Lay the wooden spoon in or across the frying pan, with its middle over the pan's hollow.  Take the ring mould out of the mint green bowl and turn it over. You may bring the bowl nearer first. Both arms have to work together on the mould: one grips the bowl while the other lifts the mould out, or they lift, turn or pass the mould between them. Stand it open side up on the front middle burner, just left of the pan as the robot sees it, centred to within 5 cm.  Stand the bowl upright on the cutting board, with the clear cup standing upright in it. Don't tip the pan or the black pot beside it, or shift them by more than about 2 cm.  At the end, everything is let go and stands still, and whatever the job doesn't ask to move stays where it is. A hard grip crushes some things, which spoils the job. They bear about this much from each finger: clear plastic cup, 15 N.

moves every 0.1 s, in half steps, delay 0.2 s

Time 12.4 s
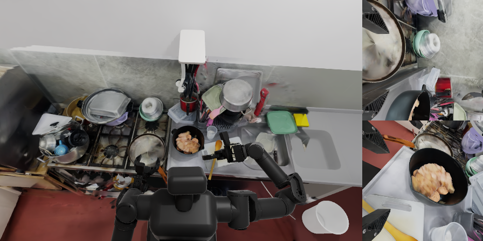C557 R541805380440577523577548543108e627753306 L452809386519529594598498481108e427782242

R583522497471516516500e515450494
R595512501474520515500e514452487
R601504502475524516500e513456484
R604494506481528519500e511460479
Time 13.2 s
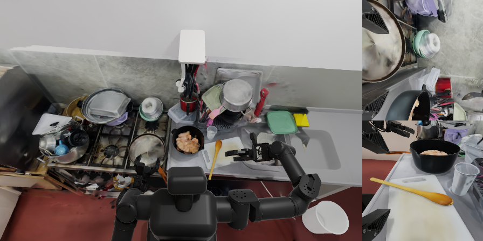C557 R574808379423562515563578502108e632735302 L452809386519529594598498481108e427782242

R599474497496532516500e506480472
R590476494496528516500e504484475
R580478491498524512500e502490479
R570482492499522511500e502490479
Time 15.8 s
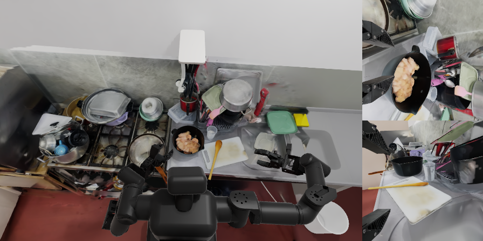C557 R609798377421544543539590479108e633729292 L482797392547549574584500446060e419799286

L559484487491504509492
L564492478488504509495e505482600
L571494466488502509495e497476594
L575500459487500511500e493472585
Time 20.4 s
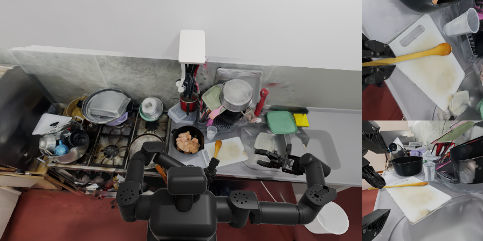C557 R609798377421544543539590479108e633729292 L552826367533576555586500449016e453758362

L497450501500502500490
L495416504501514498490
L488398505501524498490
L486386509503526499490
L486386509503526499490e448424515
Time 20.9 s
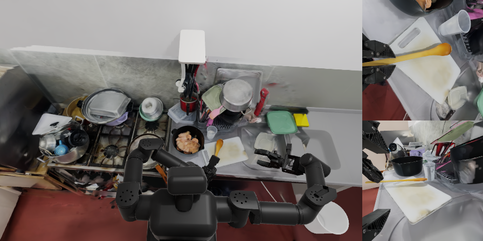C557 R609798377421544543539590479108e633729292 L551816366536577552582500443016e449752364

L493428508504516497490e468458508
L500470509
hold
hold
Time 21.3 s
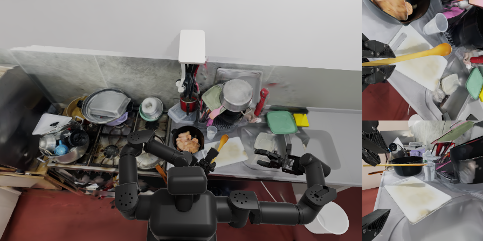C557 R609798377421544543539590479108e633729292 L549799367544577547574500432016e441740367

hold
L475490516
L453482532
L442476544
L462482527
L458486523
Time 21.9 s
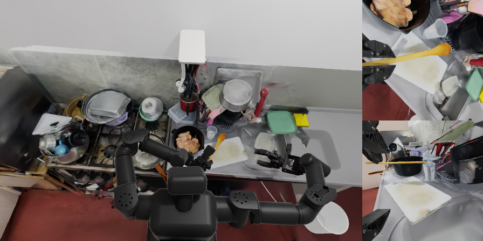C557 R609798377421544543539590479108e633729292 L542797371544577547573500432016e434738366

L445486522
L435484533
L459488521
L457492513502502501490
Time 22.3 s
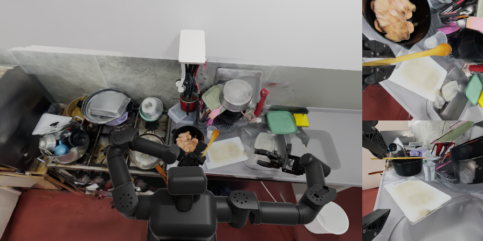C557 R609798377421544543539590479108e633729292 L532794376544577547573500432016e422734364

L441494509
L425494516501500503490
L454496509
L455496507502500501490
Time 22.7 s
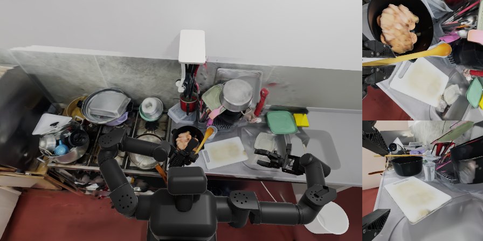C557 R609798377421544543539590479108e633729292 L521793379544577546572500431016e411731359

L439498503502504501490
L425498509
L452498508
L453500507501500503490e462506466
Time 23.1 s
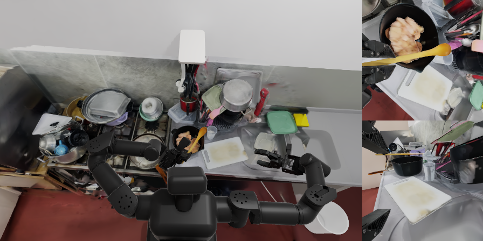C557 R609798377421544543539590479108e633729292 L512793380544577546571501430016e401730353

L438500505e451506451
L427500508501502503490
L453498507
L453496507
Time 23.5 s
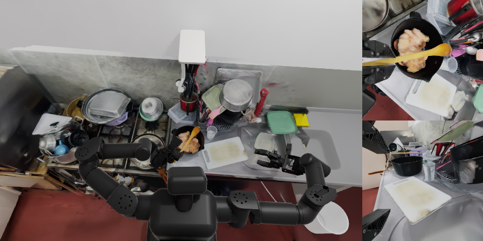C557 R609798377421544543539590479108e633729292 L498793381544578546570503429016e390730343

L438498505
L425498509502500501490
L452496508
L452496508501500503490
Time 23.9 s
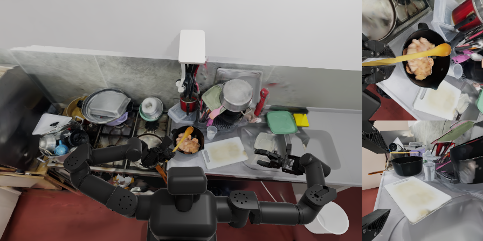C557 R609798377421544543539590479108e633729292 L486793382544578545569503428016e382729332

L440498506501504503490
L425496512
L452496508
L453496507
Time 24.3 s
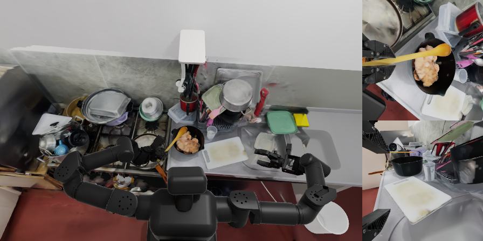C557 R609798377421544543539590479108e633729292 L475793383543578544567505426016e376728321

L440498506502502501490
L424496511503502504490
L452496508
L452502508
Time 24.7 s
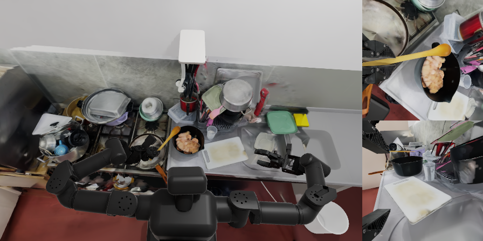C557 R609798377421544543539590479108e633729292 L463793384543579544566505425016e373728310

L439508503499500502490
L426512503498500504490
L452508504
L457522500499498502490
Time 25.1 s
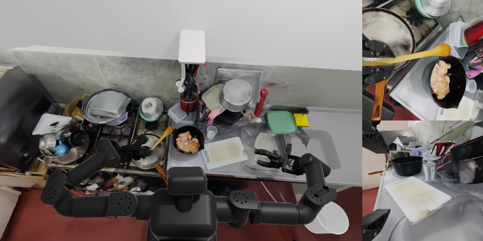C557 R609798377421544543539590479108e633729292 L452794385543579544565507424016e371729300

L448536495496500503490
L438544494494500503490e500490466
L461528497e501486482
L468538492494500503490
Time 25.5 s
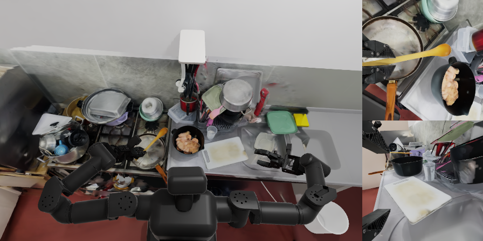C557 R609798377421544543539590479108e633729292 L443797385541580543565508424016e370730294

L465552490494500503490
L457564488493498505490
L474544488494498503490
L479544489495500502490
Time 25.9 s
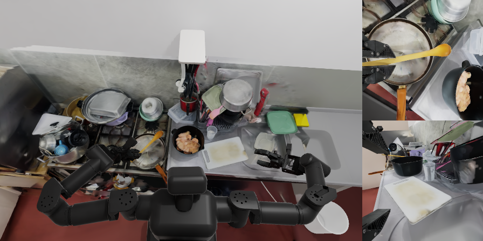C557 R609798377421544543539590479108e633729292 L433806384539583540564507424016e370728291

L471554491494500503490
L463568484491498504490
L479544489495500502490
L479548489494500503490
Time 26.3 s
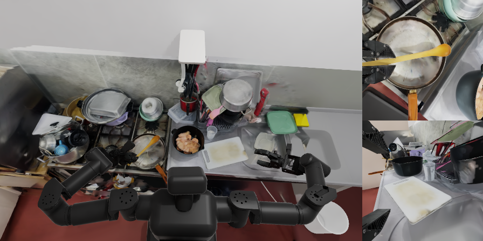C557 R609798377421544543539590479108e633729292 L427816383537585537564506424016e370729291

L475558491495500504490
L481548490
L490532493
L498524499
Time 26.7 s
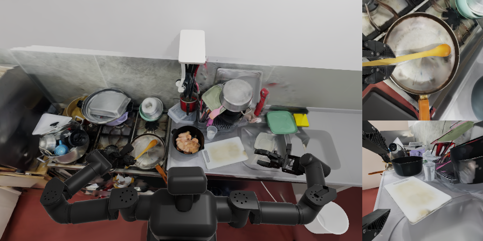C557 R609798377421544543539590479108e633729292 L423826381535587535564505423016e370730292

L501516498498500499518
L501506498498500499518
L501502498500500500515
L501502498500500500506
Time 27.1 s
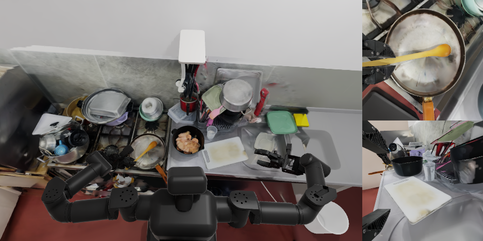C557 R609798377421544543539590479108e633729292 L422830381535587534564504423022e370730294

hold
hold
hold
hold
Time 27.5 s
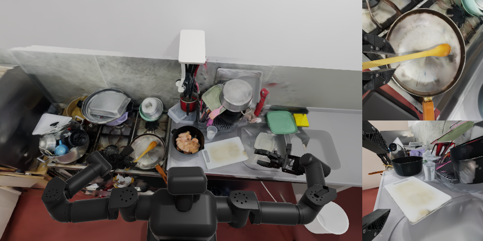C557 R609798377421544543539590479108e633729292 L422830381535587534564504423032e370730293

L499470502
L498438504
L495406529
L493396546
L491388559
L490388561
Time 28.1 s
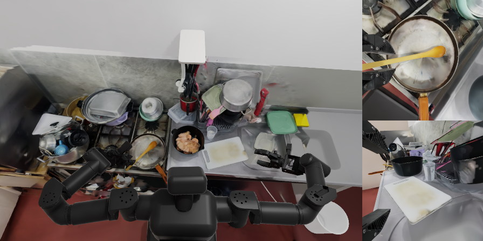C557 R609798377421544543539590479108e633729292 L421818382535588532564503423032e370728292

L494430540
L498472520
hold
hold
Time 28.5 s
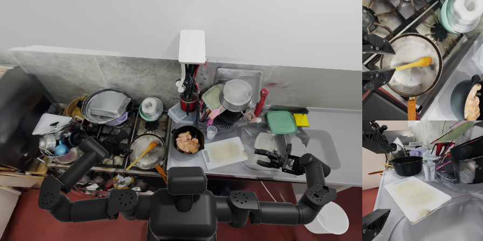C557 R609798377421544543539590479108e633729292 L420802391535587534564504423032e371728295

hold
L506502523504508514500
L514508546507518524500
L522508555511522526500
L520512552510522528500
L521514550508522527495
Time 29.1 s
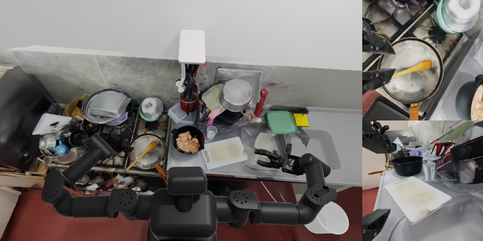C557 R609798377421544543539590479108e633729292 L421802397527590535557515419032e371729303

L523514549508522527495
L519516549508520527494
L521516550508522527500
L518514551508522527495
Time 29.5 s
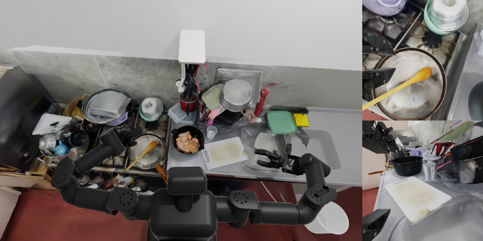C557 R609798377421544543539590479108e633729292 L424804407515591539541530414029e374731316

L518512551508520527500
L517512552510520528500
L517512552510522528500e531514551
L518514551508522527500e532512547
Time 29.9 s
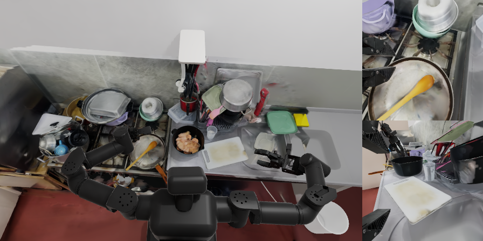C557 R609798377421544543539590479108e633729292 L427807418503590543521542411024e379733328

L519520549508520527500
L516518550509520530494
L515512552509520530494
L513514555509520530493
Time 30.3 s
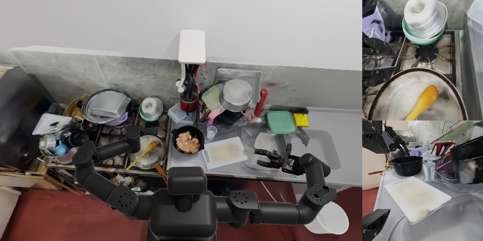C557 R609798377421544543539590479108e633729292 L431809431491585552494551414023e387735339

L513514559510522528500
L510518562508522527500
L505516562508518527500
L502512542506510519500
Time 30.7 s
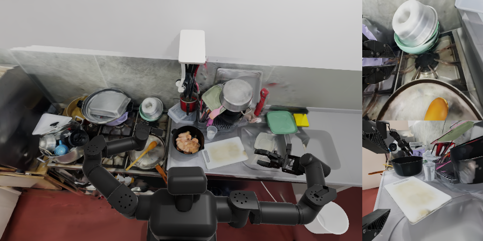C557 R609798377421544543539590479108e633729292 L435812443482578560471553421016e395734348

L498512533503508511500
L494512536504508509500e513514509
L495512531502506508500
L498516521502504505500
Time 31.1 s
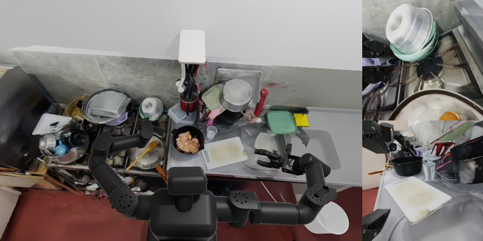C557 R609798377421544543539590479108e633729292 L435814451479574564459552425016e400735352

L497510519
L498512512500502504500
L501510512500504504500
L501508512
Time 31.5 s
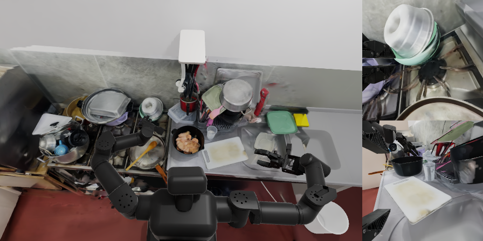C557 R609798377421544543539590479108e633729292 L434815457477572566454552428016e403737354

L496508512503502504500
L498508512502502505500
L500508504
L500504500
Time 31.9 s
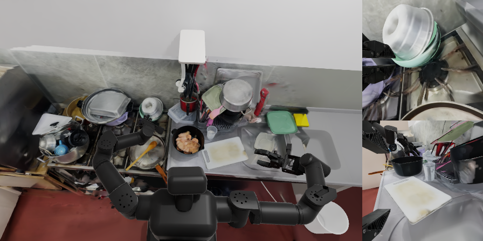C557 R609798377421544543539590479108e633729292 L434817460476570567451551429016e405737355

hold
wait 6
L497516514
L493532530
L492536532
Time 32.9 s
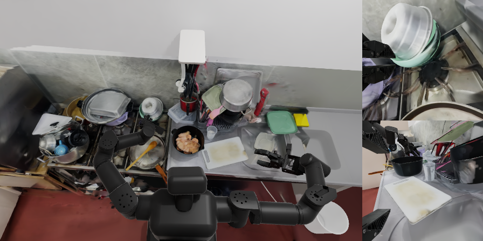C557 R609798377421544543539590479108e633729292 L434817460476570567450551430016e405738355

L492530527499500497500
L493524521
L492516519
L500510513495498504500
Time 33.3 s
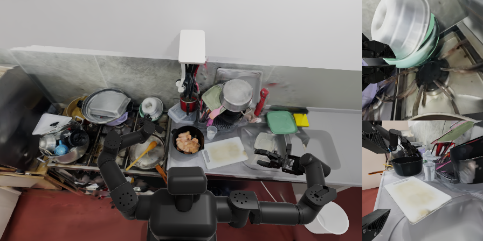C557 R609798377421544543539590479108e633729292 L432825466477571567450550429015e410742358

L502510505487498507500
L504510502485498506494
L496510503487496507494
L497506505486496509495
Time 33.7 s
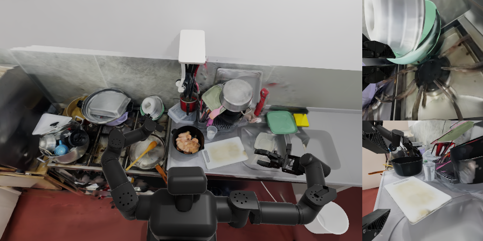C557 R609798377421544543539590479108e633729292 L432827468474573564450546427015e414743359

L502504505486498509500
L499500506487496507500
L497504505487496507500
L498498508495498504491
